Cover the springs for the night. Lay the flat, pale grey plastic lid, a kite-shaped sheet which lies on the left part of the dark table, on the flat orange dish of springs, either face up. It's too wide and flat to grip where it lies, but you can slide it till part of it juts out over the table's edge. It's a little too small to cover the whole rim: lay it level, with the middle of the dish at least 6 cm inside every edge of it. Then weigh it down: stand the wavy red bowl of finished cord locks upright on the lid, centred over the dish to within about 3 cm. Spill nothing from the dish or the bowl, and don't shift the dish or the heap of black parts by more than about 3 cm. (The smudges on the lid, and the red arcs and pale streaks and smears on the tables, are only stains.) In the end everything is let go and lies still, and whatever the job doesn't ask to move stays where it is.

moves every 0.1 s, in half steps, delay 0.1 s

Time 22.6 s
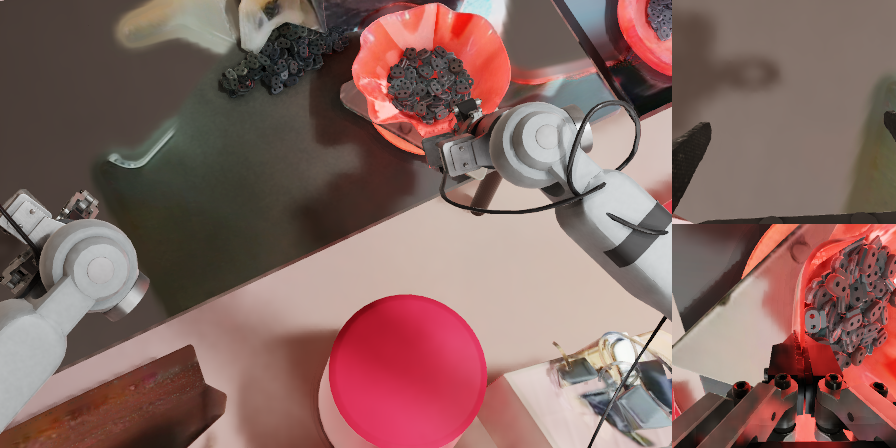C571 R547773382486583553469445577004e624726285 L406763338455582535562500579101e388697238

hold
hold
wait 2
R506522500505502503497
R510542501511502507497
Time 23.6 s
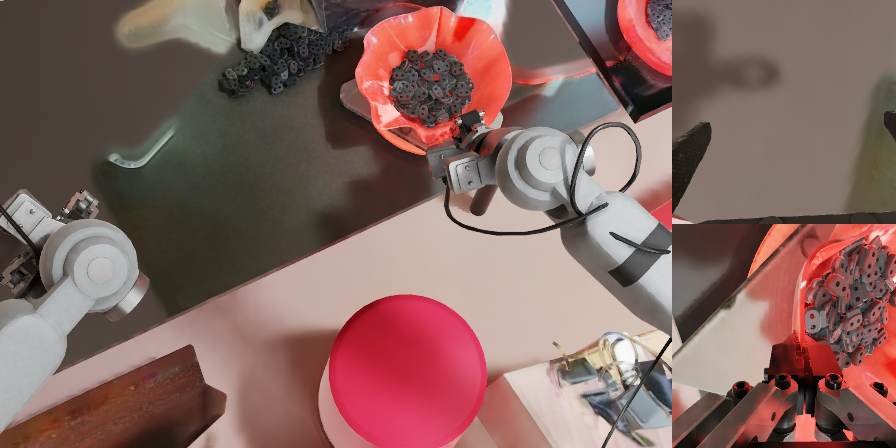C571 R548779383484579559471439574007e627729279 L406763338455582535562500579101e388697238

R502512494498500499527e490516491
R498514491496500499509
R500512492
R498510493
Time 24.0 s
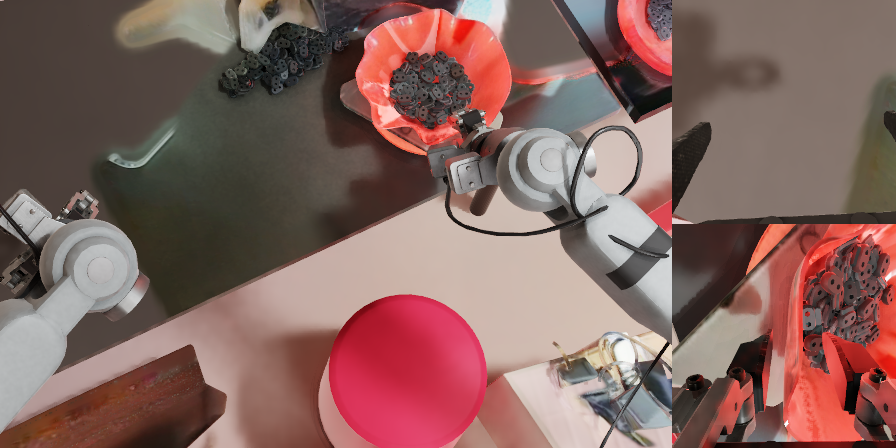C571 R548779384483579559471439573036e626731278 L406763338455582535562500579101e388697238

R500512494
R500510494
R500508494
R499506496
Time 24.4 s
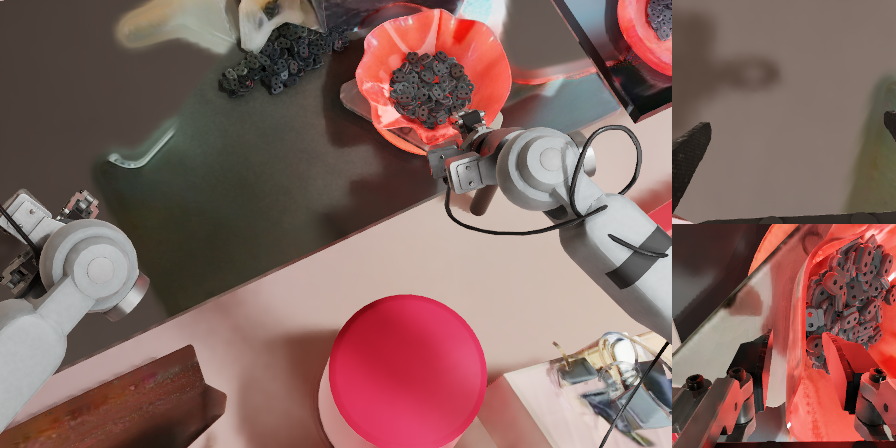C571 R548779383484579559471439574036e626731278 L406763338455582535562500579101e388697238

hold
hold
R504480485
R508458471
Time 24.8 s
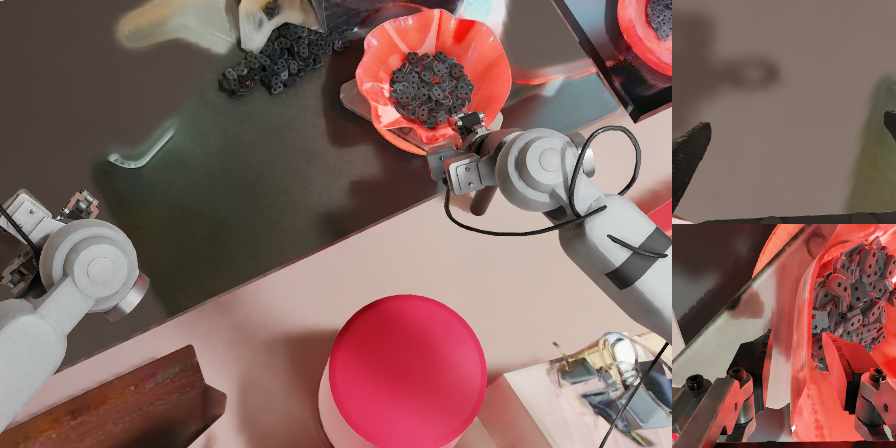C571 R548780382484580558471440574036e626730277 L406763338455582535562500579101e388697238

R515432452502500501514
R518422439504500501514
R519430426504498501540
R519440420502498501538e546470452
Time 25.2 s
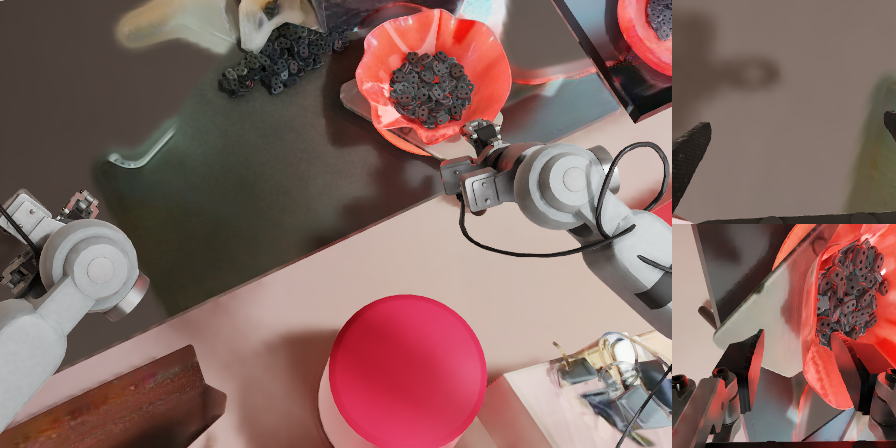C571 R552769372484580558471440575051e633725273 L406763338455582535562500579101e388697238

R517458434502500501540e533480459
R510466453502500501527
R506482477502498501516
R502490494502498501506
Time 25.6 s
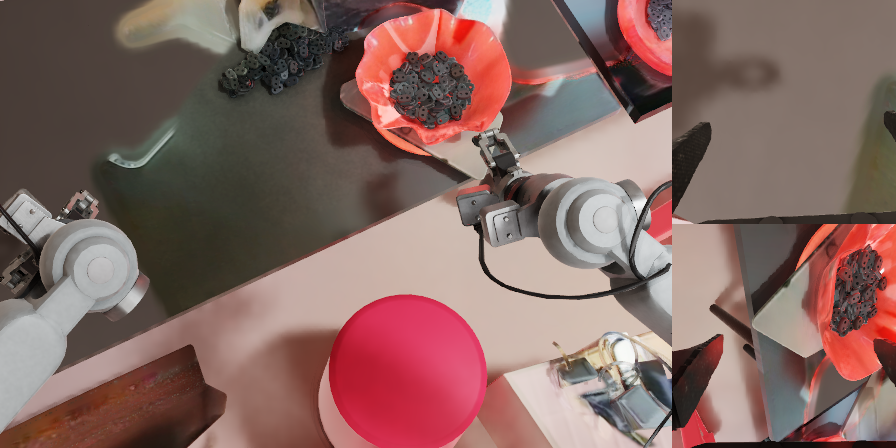C571 R555762360483580558471440575097e639721267 L406763338455582535562500579101e388697238

R502496501
R501494502
R501494502
R501494502
hold
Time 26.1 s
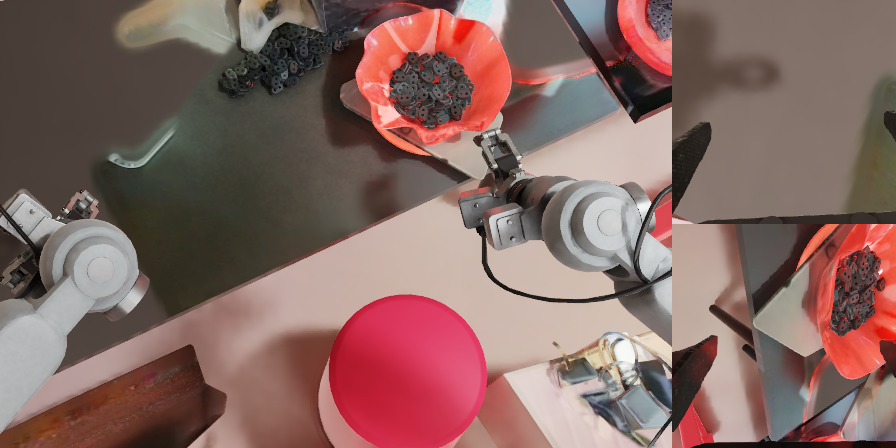C571 R555761360483580558471440574100e640720266 L406763338455582535562500579101e388697238

hold
hold
hold
hold
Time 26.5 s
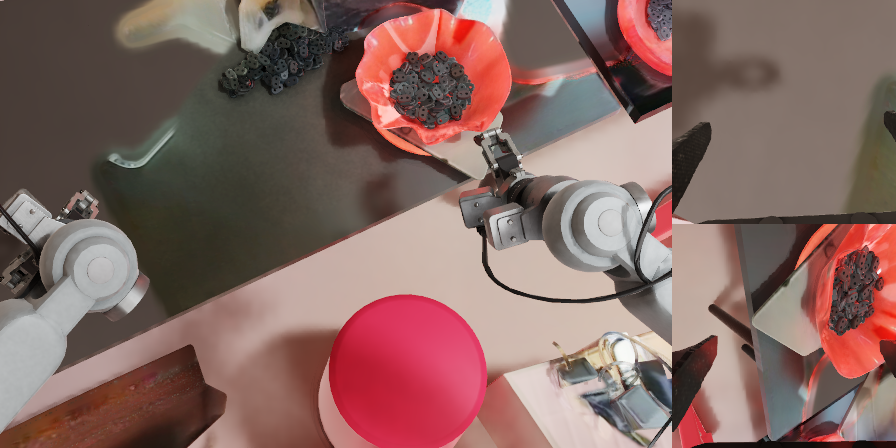C571 R555761360483580558471440574100e640720266 L406763338455582535562500579101e388697238

hold
hold
hold
hold
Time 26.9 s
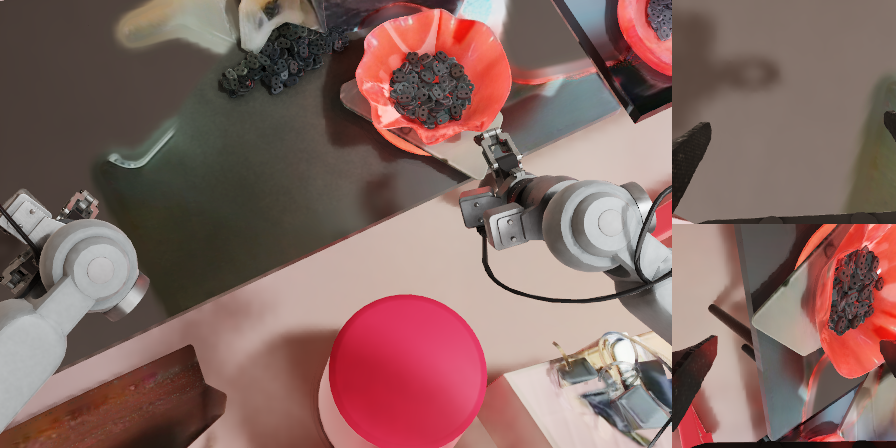C571 R555761360483580558471440574100e640720266 L406763338455582535562500579101e388697238

hold
hold
hold
hold
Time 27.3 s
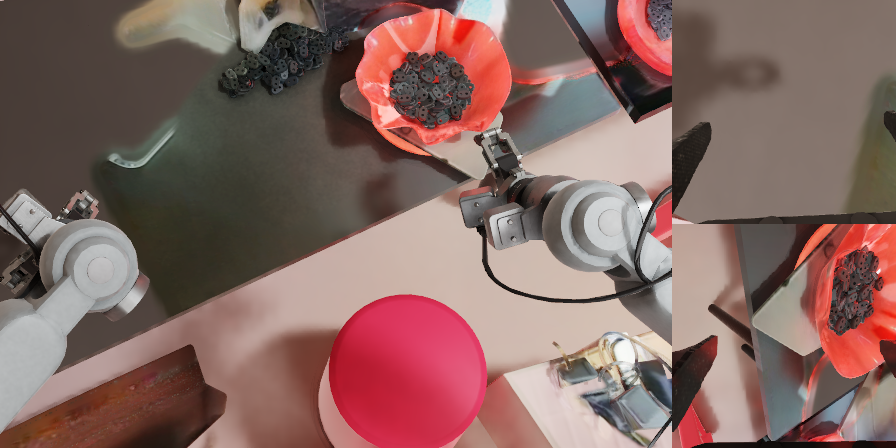C571 R555761360483580558471440574100e640720266 L406763338455582535562500579101e388697238

done
